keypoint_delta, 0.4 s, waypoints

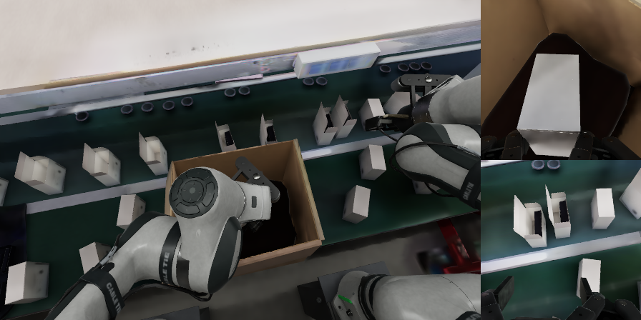R 410 565 389, 0 90 43, 100 1 -2, 80. L 13 632 168, 22 96 19, 67 -1 -74, 49. Camera 852, 0 89 45, 100 0 0

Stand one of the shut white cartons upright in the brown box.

R537540546504501497495500499 L517474508473510482443509461
